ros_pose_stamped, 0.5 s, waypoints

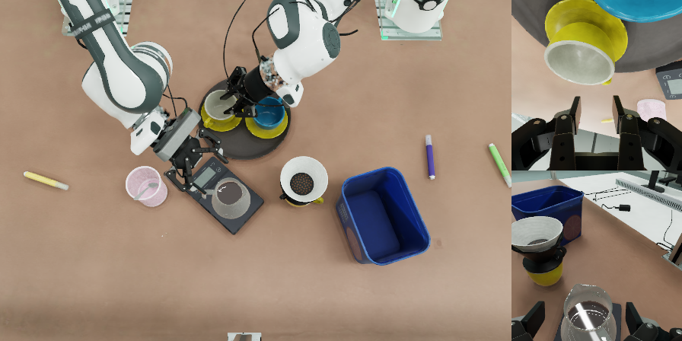R 609 -70 173, 45 70 -56, 84 -54 0, 88. L 386 -58 127, 3 -66 -75, 95 26 -19, 38. Camera 880 28 1038, -32 -1 -95, -1 100 0
right_pose: {position: {x: 0.6087, y: -0.0703, z: 0.1730}, orientation: {x: -0.774, y: -0.425, z: -0.413, w: 0.224}}
right_gripper: {position: 0.0885}
left_pose: {position: {x: 0.3859, y: -0.0577, z: 0.1271}, orientation: {x: 0.542, y: 0.762, z: -0.279, w: 0.219}}
left_gripper: {position: 0.0380}

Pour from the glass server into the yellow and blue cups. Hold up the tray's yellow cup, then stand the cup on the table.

right_pose: {position: {x: 0.6091, y: -0.0699, z: 0.1723}, orientation: {x: -0.774, y: -0.425, z: -0.413, w: 0.223}}
left_pose: {position: {x: 0.3944, y: -0.0533, z: 0.1205}, orientation: {x: 0.535, y: 0.770, z: -0.270, w: 0.220}}
left_gripper: {position: 0.0376}
